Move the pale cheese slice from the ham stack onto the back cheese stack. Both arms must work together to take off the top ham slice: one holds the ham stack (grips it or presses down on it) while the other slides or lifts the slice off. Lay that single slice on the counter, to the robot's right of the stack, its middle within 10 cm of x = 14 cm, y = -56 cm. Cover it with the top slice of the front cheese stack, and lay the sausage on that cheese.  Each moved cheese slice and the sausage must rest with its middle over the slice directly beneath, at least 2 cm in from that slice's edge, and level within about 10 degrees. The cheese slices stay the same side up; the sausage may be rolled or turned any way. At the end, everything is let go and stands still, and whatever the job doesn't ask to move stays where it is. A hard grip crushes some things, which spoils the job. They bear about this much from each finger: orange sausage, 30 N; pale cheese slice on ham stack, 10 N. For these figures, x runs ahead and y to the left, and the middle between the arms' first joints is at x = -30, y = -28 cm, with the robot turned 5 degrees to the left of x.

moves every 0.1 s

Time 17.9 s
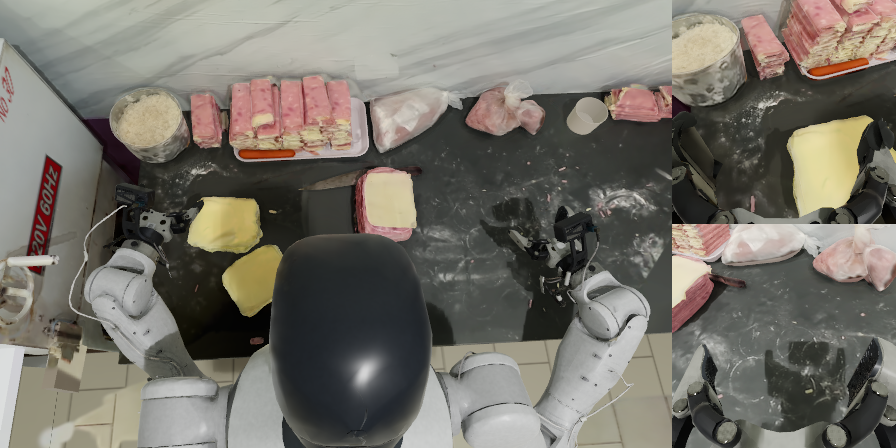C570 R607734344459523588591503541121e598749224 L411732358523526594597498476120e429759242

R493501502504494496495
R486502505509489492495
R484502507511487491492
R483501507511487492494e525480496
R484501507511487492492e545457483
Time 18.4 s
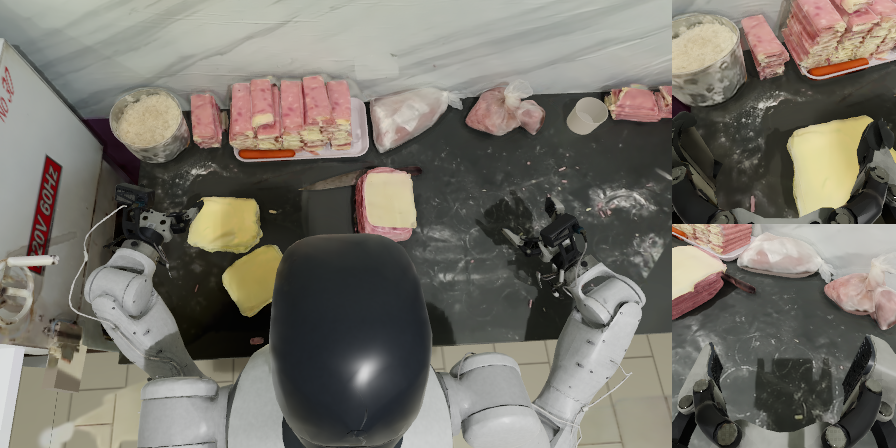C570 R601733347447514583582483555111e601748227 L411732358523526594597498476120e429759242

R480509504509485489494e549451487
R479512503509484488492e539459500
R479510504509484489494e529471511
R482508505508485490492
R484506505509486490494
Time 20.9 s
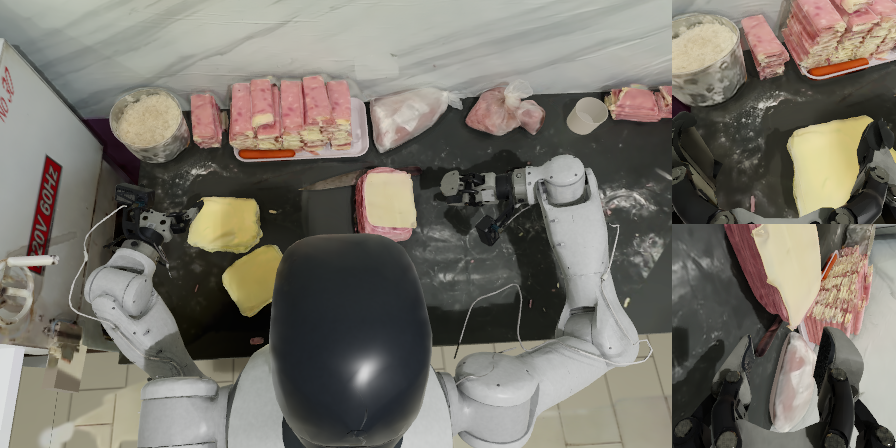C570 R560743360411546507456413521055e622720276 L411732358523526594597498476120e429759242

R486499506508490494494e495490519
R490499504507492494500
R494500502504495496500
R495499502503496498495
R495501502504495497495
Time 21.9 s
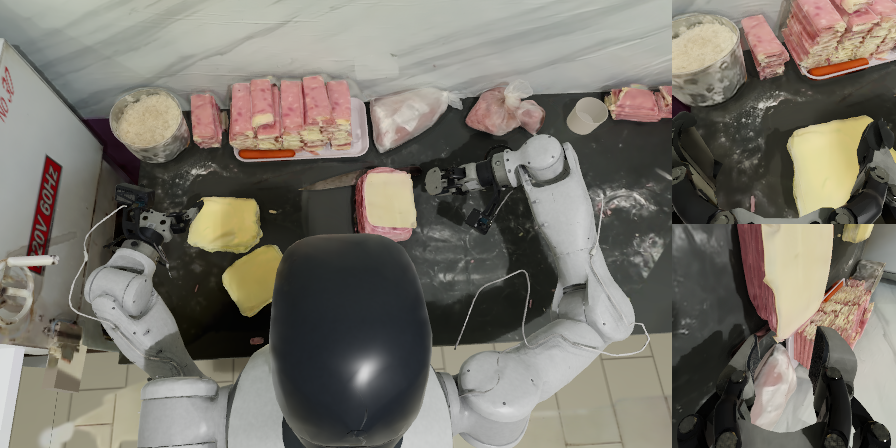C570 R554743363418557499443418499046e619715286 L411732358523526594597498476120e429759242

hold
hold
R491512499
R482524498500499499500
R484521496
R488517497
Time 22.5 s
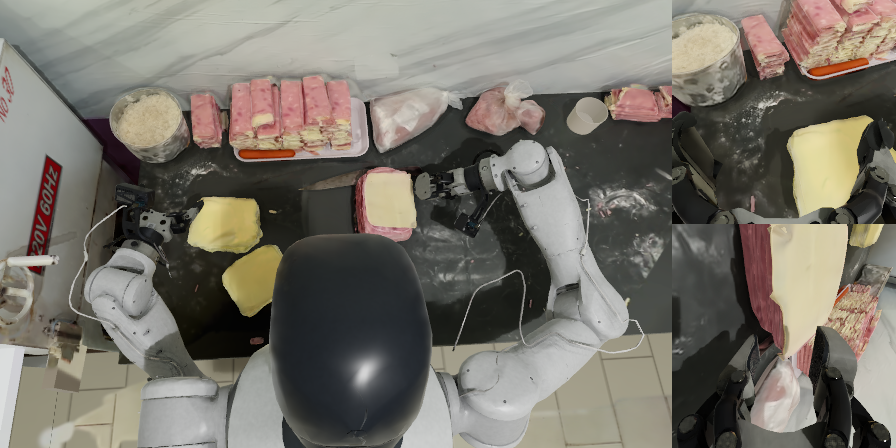C570 R549750363418558498442418498046e618717286 L411732358523526594597498476120e429759242

R489518498500499500500e499499503
R491517497e500497503
R497511499
R500507501
R500508500
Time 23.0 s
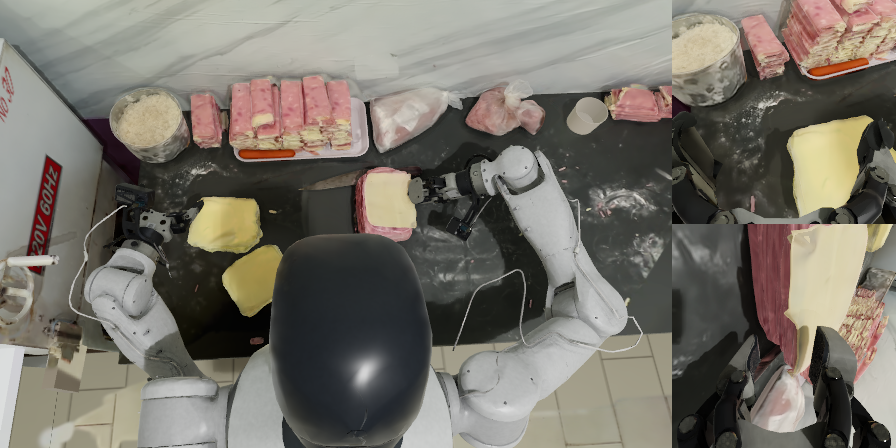C570 R546756363418558497442418497046e617717287 L411732358523526594597498476120e429759242

R504507500
R509504500
R512503500e504492499
R513502500e504491499
R513502501
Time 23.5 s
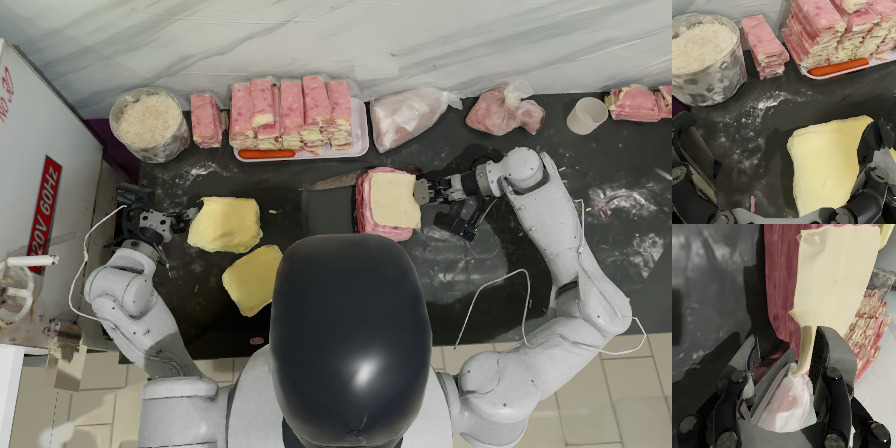C570 R550757362418557497443418497046e618715287 L411732358523526594597498476120e429759242

R512502501
R504495501499500506494
R497488500499500511494
R494491500499500514492
R496495499498500515495e498504501
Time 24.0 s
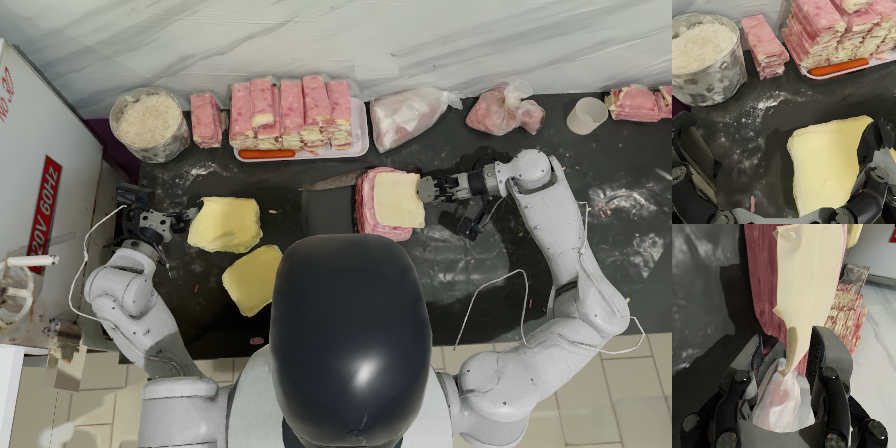C570 R550753363410543497457410497039e618717286 L411732358523526594597498476120e429759242

R497499499498501515493e497504501
R498501500498501514495
R498501499498500514493
R498501499498500515495
R497499500498500515493
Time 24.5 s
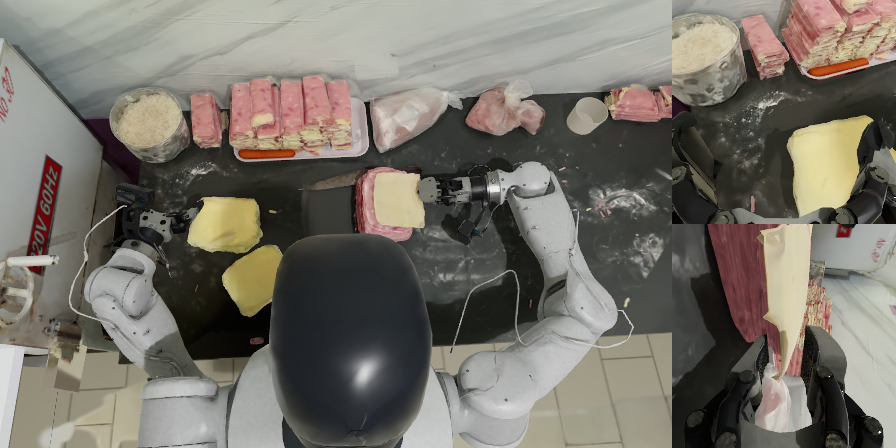C570 R548751362402518496482402499029e615721288 L411732358523526594597498476120e429759242

R497500500498500515495
R499500500499501509478
R500502500499501502480
R501500501500500500489
hold
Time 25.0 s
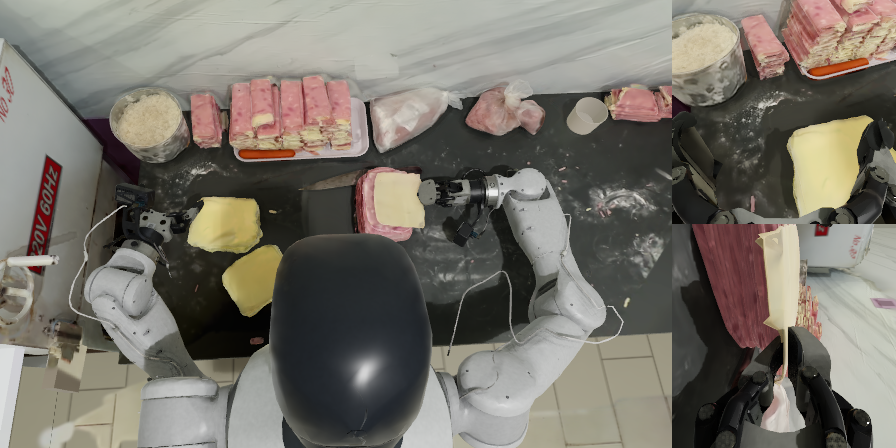C570 R548752362400507496493400500003e612724288 L411732358523526594597498476120e429759242

hold
hold
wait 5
R499490500
R498480500500500499500
R494469500501500494500
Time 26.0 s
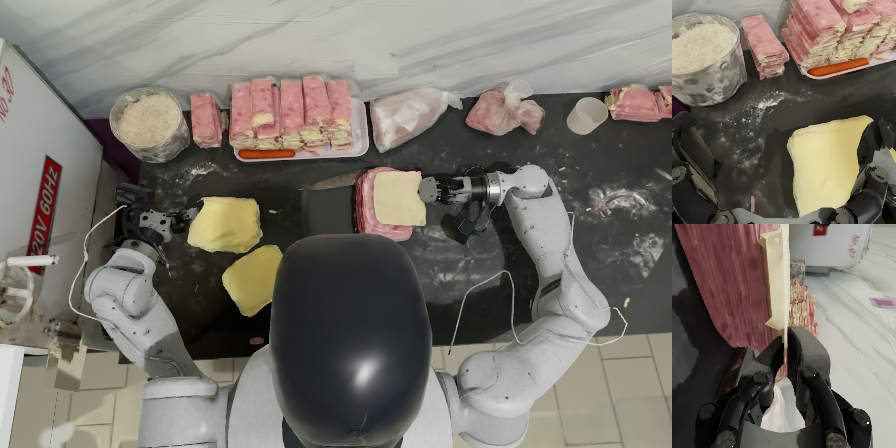C570 R547747363401510496490400501002e614722288 L411732358523526594597498476120e429759242

R489465499502500489500
R492475498502500493500
R497490498
hold
hold
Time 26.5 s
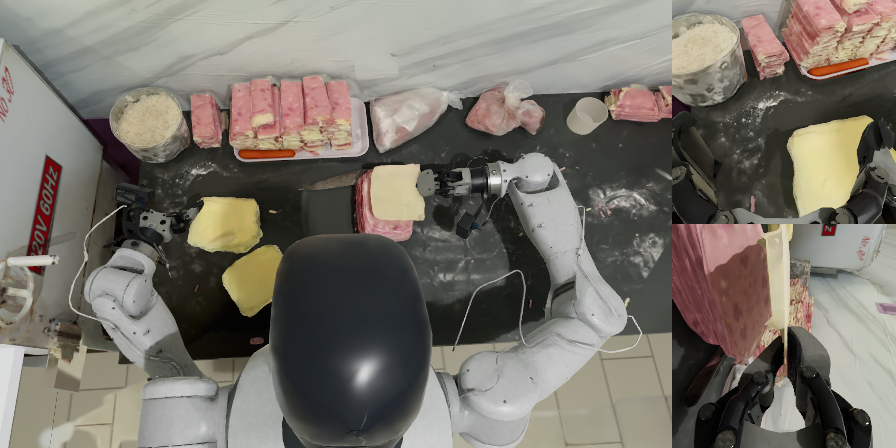C570 R545739363402518497482402499002e617717286 L411732358523526594597498476120e429759242

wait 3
R486495499500500496500
R472490497500500492500
R465484495502498492500
R478489497502499495500
R476492496501499496500
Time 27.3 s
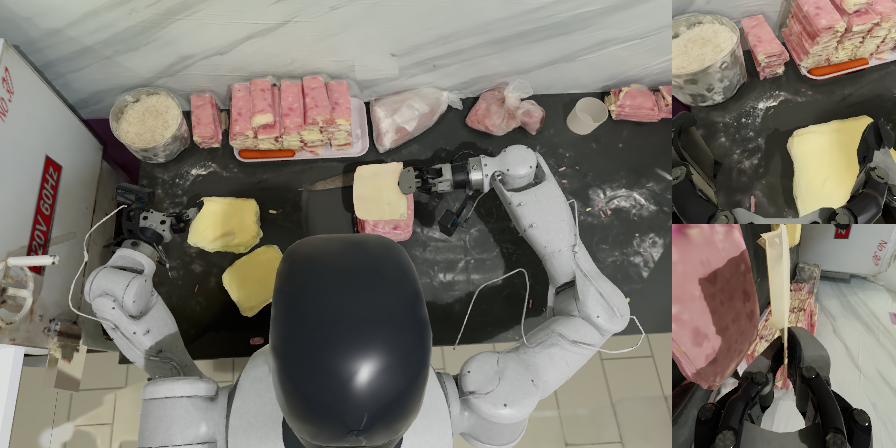C570 R533735362404528497472404500002e617715288 L411732358523526594597498476120e429759242

R469496495500500496500
R462493493501499496500
R476495495501499497500
R476496495
R469500495501500499500
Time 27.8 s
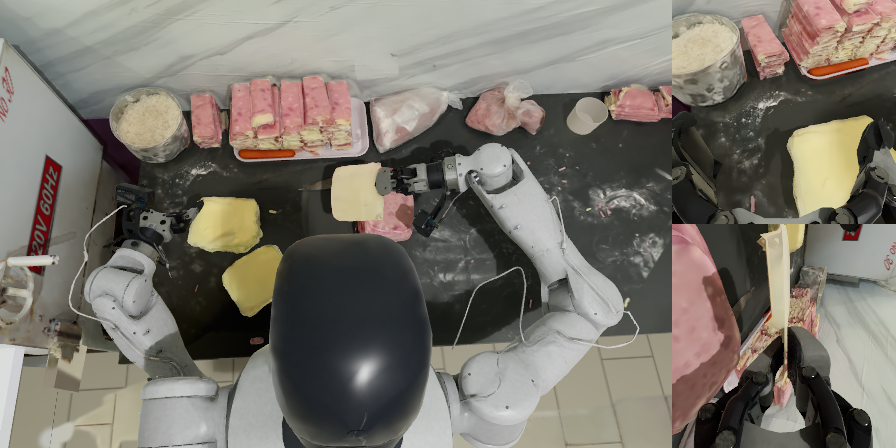C570 R519734360406533498467406500002e615716291 L411732358523526594597498476120e429759242

R461500491501498499500
R474499493
R475498494500499499500
R469500495
R462499492501499499500
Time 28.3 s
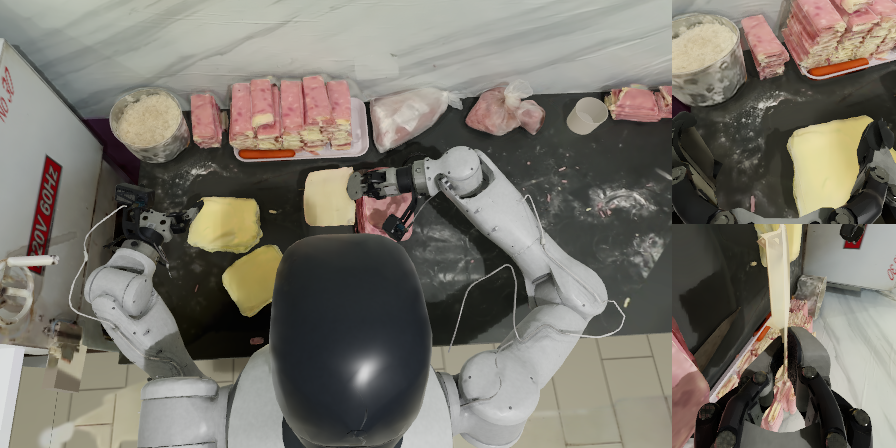C570 R503734358406535497465406499002e610718295 L411732358523526594597498476120e429759242

R474499494
R475498494500499499500
R469499495
R462498491501499499500
R474499494
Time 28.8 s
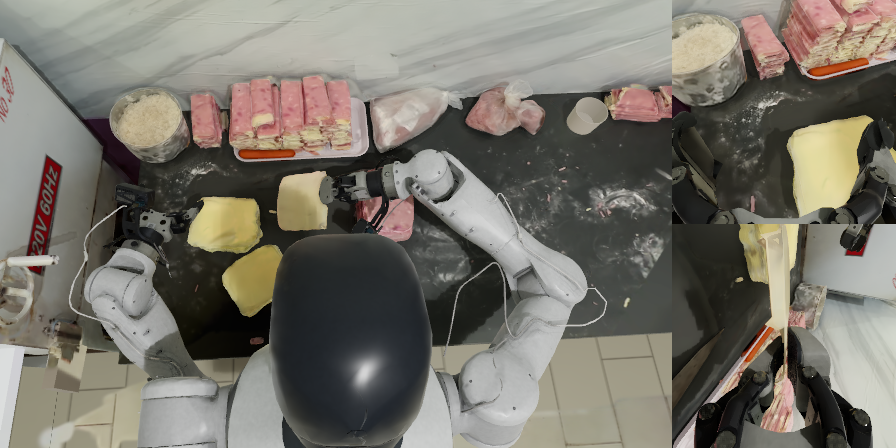C570 R488734355407537497463407499002e602720301 L411732358523526594597498476120e429759242

R474499494
R469500495500500498500
R463499492
R474498495e481507508
R475500495501500499500
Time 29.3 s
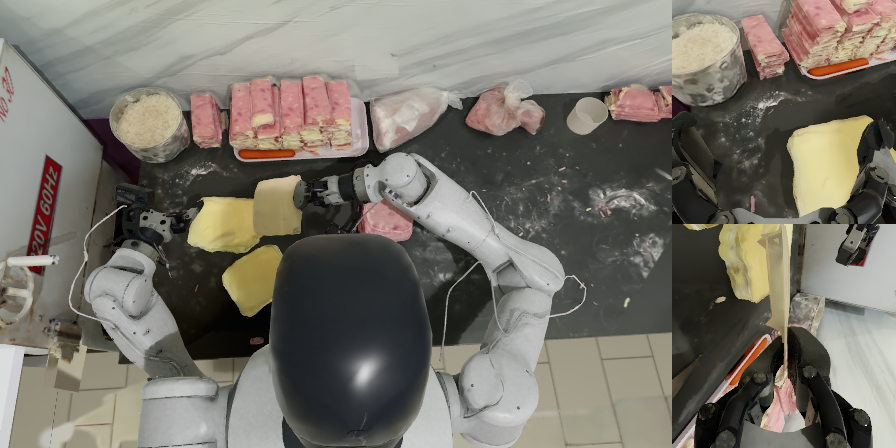C570 R474734353408539497461408499002e593722306 L411732358523526594597498476120e429759242

R469501495
R462500492500499499500
R475501495
R476504497501499498500
R471509499501500497500
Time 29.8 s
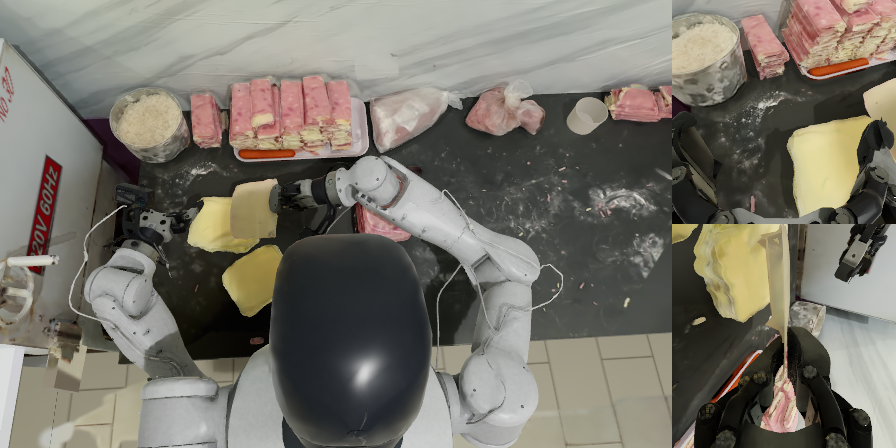C570 R460736351409542497458409499002e583724310 L411732358523526594597498476120e429759242

R464510496500500497500
R477506497
R478509498500500498500
R473515500501500497500
R469517497501499497500
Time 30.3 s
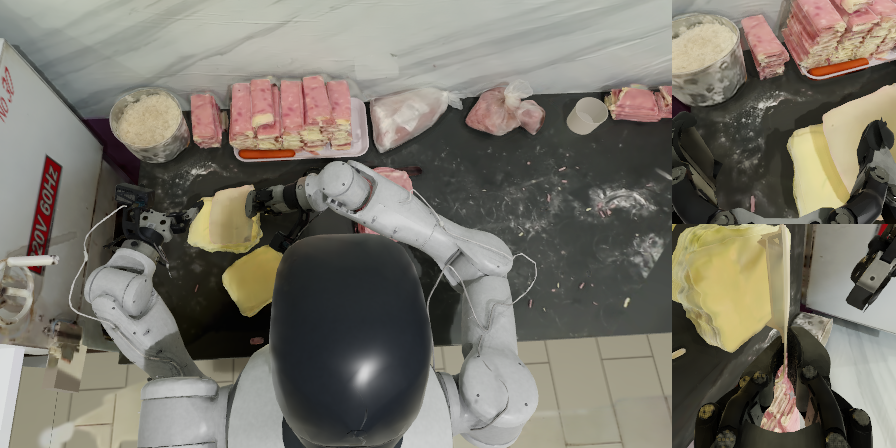C570 R446742350411546497454411499002e571725313 L411732358523526594597498476120e429759242

R478516499
R487517500
R496517501500500499506
R500517499499500499506
R501509500500500500505
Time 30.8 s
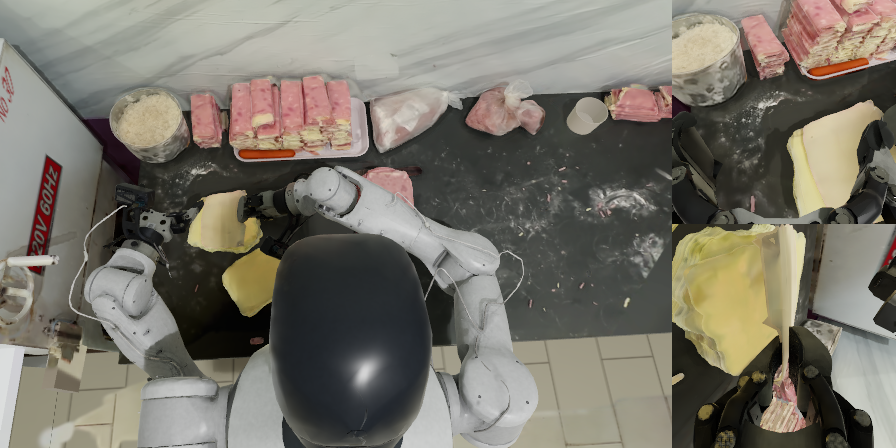C570 R442750350412547497453412498005e566726312 L411732358523526594597498476120e429759242

R501509500500500500505
R502509501500500500505
R502511500
R501507500
R501506500
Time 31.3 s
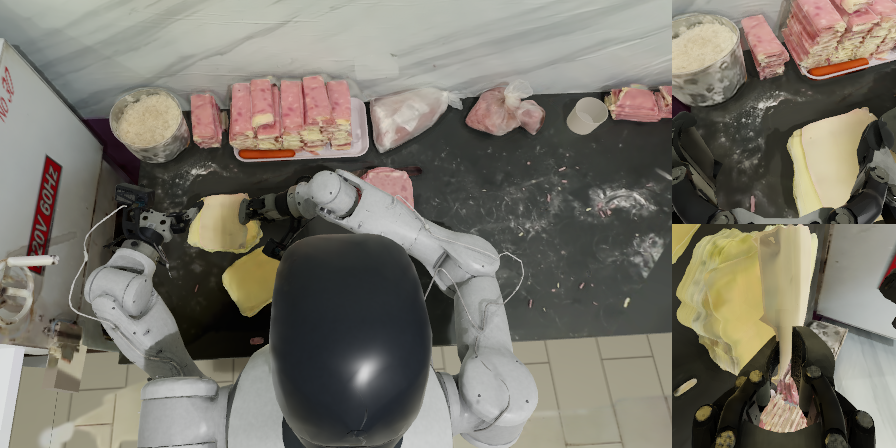C570 R442753350412547497453412498010e566727312 L411732358523526594597498476120e429759242

R501506500
R502508500
R502508500
R502506500
R501503499
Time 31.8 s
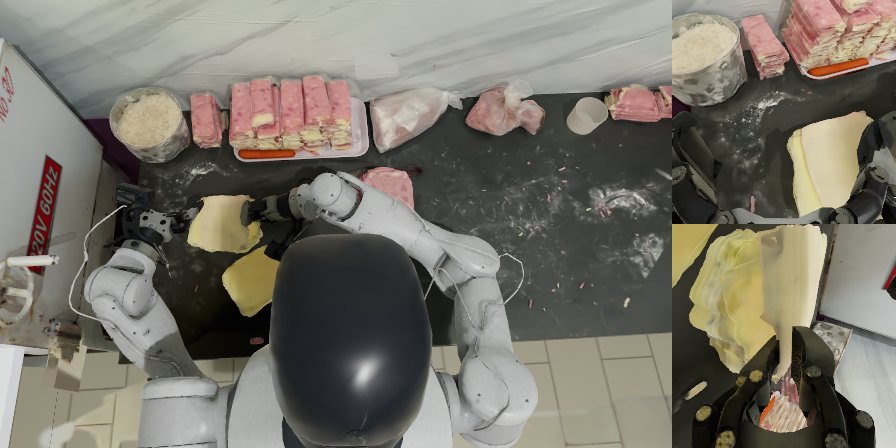C570 R443756350412547497453412498010e567728311 L411732358523526594597498476120e429759242

hold
hold
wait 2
R510499501500500499506
R519498501500500498506
R524489503500500497507
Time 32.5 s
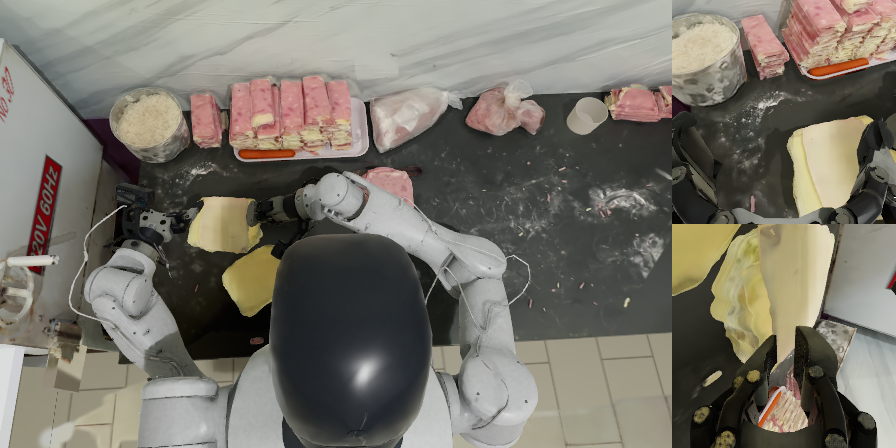C570 R448756350413550496450413499016e571727311 L411732358523526594597498476120e429759242

R523479503501500497500
R520469503501500498511
R518466502501500498509
R515467503501500498506
R520474504501500499506 L515501497498505502487
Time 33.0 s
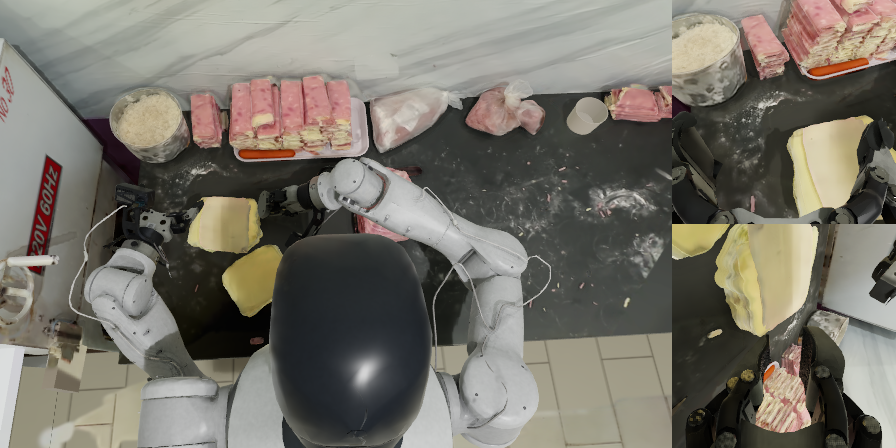C570 R458743350416553496447415498027e579721312 L412733358524527593597499475118e428759242

R526479505501500499505 L530501494496510505487
R527484506 L535501494495511506491
R529489506 L533501494495511505485
R534496506 L533501494496511505487
R538499507e530490491 L533500495496511506492e474493496
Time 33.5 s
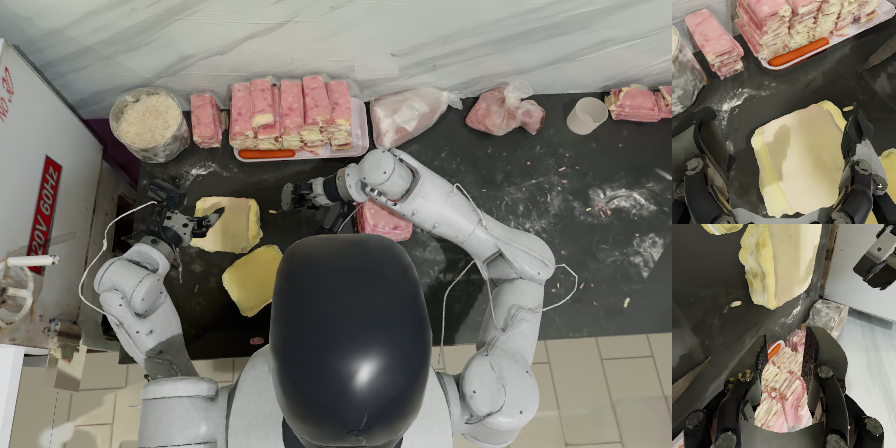C570 R473738352416554496446416498031e590718310 L428733354538537585591504458095e423758242

R524499504e520491494 L522500497497508504500e473492494
R525500505500500500507 L521502496497508504486
R530500504500499501507 L528503494496509504487
R538501508 L533501494496510505492e473489504
R525500505 L523499496497507503500e470487500
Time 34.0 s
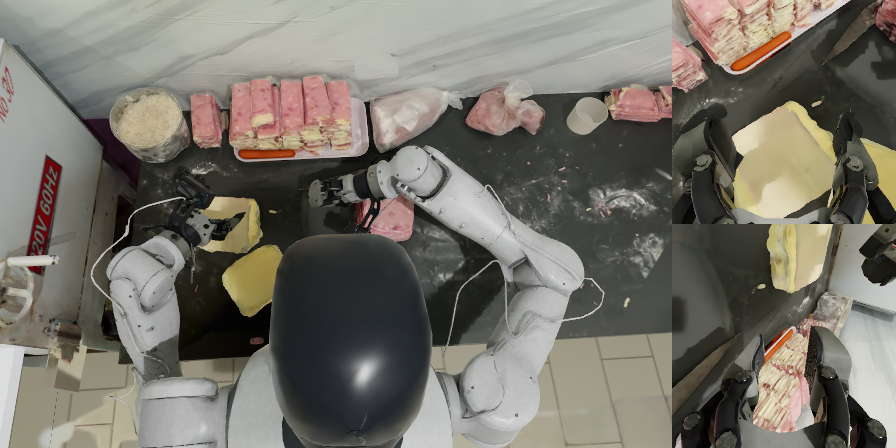C570 R488739354416554496446416498037e601714305 L441734351547545576583507445082e411754242

R525500505 L522501495497508504486
R531500504 L528501495496510505486
R538501507 L533501494496511505491e473484515
R525501505 L522499497498507503500e471482508
R525501505500500501506 L521502496497508505487
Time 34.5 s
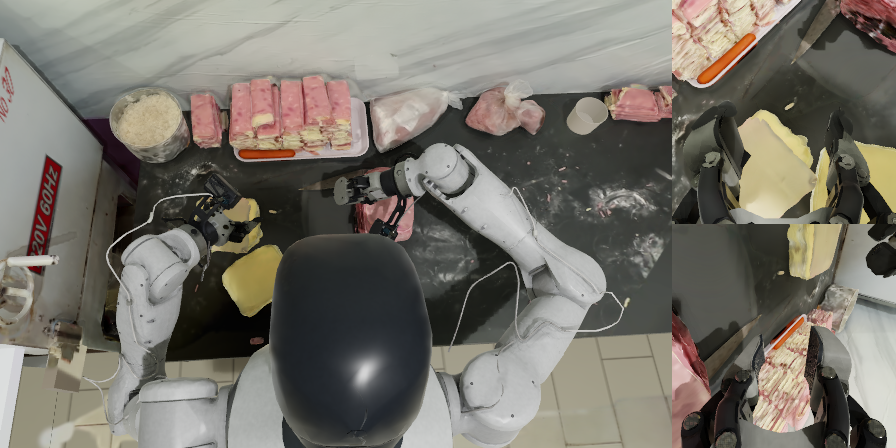C570 R501739355415553496447415497038e609712299 L453734348554553566573509433067e400747247

R531501505500500501506 L528502494496510505487
R538502509 L532500494496511505492e480481525
R525501506 L522500496497507503500e476478517
R526501506 L520501497497507505487
R531501505 L527502495496509505487
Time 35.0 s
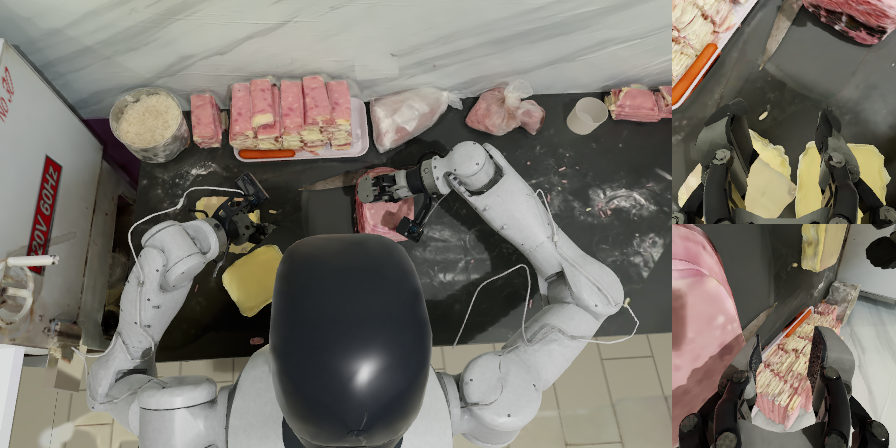C570 R516740357415553495447415497043e614711294 L466735345559561553561510422049e393740258

R538502508500501500500 L533500494496511505492e493482532
R526501505 L523500496497508503500e487479522
R526501506500500501506 L520501497498507504486
R531501505500499501506 L527502496496509505486
R538502508 L534500494495511505491e506484536
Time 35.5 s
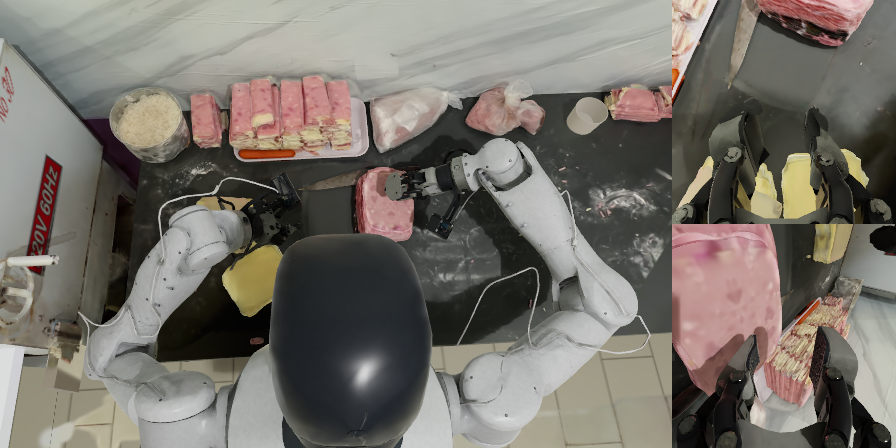C570 R532741359415552494448415497048e618709290 L479736342561569539547508412032e393734271

R525501506 L522498497498507503500e496480524
R524502506500501501500 L521500497498508504487
R529504505 L529502494495511505487
R533506506500501502500 L534500494495512505492e515483535
R529507505500501503500 L534501495496511505488e514479534
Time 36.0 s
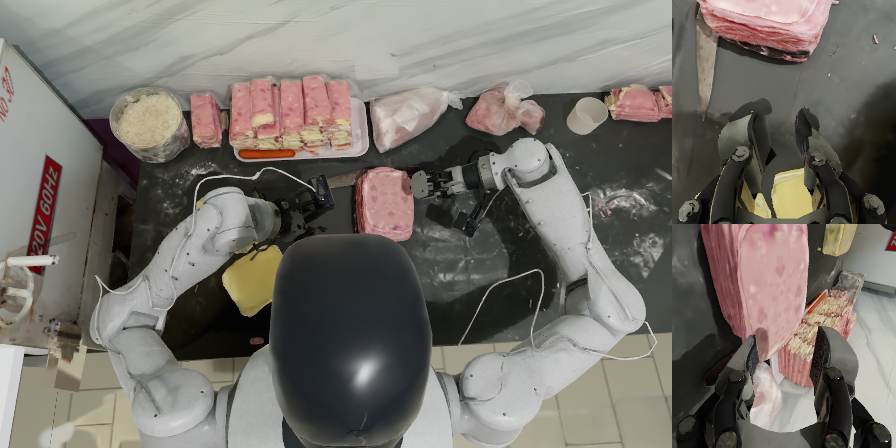C570 R546743361414550495450413496048e620708287 L493736339561575523531504405016e398726286

R528509504499501503500 L534502496496510506489
R525510503499501503500 L532502495496510505494
R514505502 L533504496497508504492e519483525
R505501501 L534507497498507503493e518481524
L527507498499505503500
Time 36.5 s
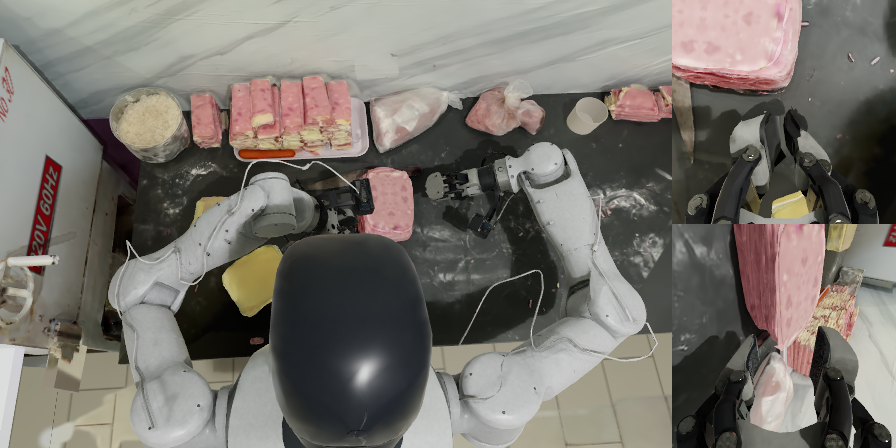C570 R554746361412547495453412497048e621709286 L509739336558581510517501401000e409719299

L526509500499503502500
L527511502e515488514
L526510500499501501500e511484513
Re501493501 L512506501
Re501492501 L511505501
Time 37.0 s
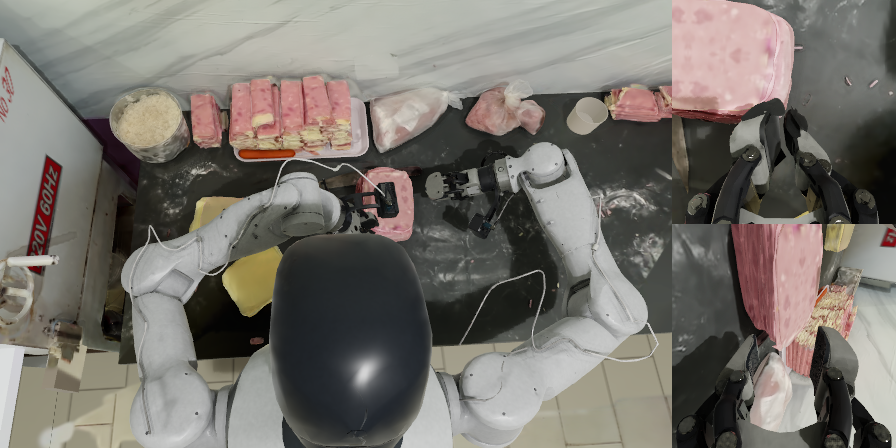C570 R554745361412547495453412497048e621708286 L520742337557582508514500401000e415715304

L512506501e503488506
L513506500e502485507
L508505502
L507504501
L507504500
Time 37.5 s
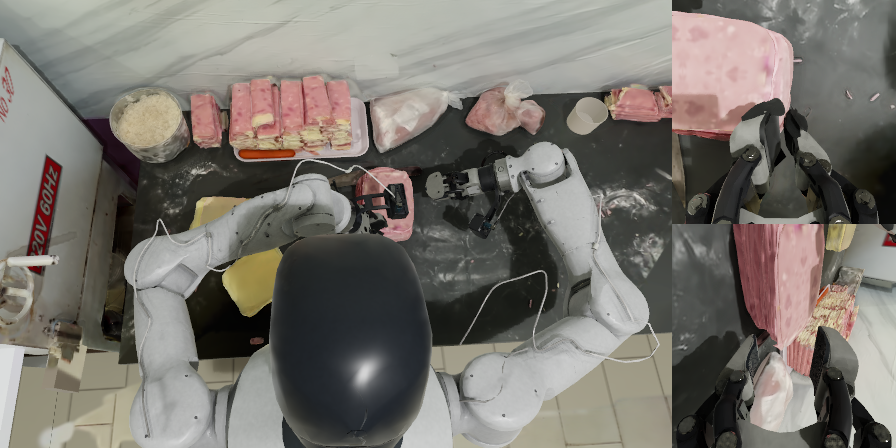C570 R554746361412547495453412497048e621707286 L525745337557582508514500401000e418711306

L507503501e501491504
L507504501e501490504
Re501493501 L505503502
Re501493501 L503502500
hold
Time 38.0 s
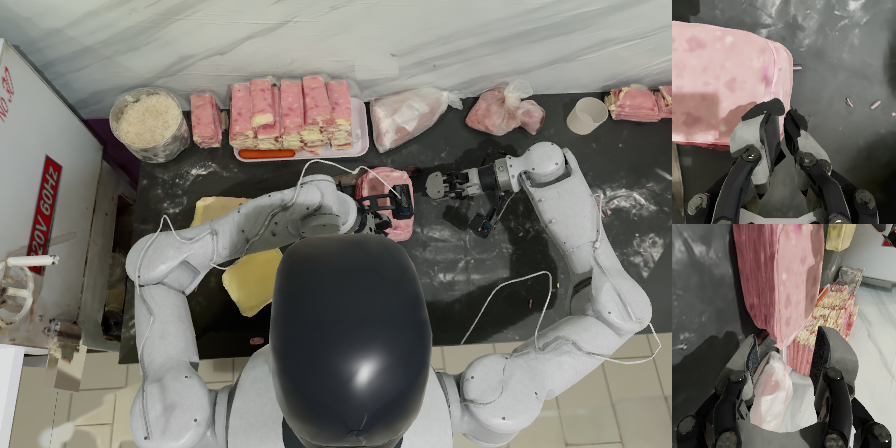C570 R554745361412547495453412497048e621706286 L527746337557582508514500401000e419709307

hold
hold
hold
hold
hold
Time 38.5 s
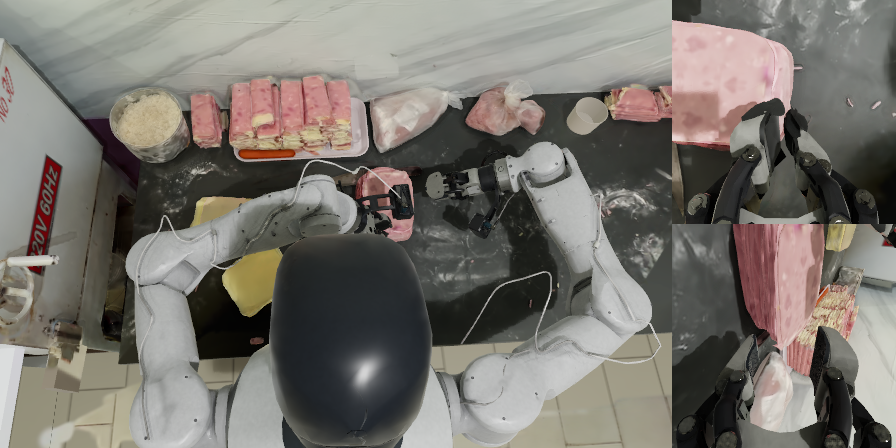C570 R554745361412547495453412497048e621706286 L527746337557582508515500401000e419709307

hold
hold
R489509499 L500509500
R478518498 L500518500
R473524495 L499520499
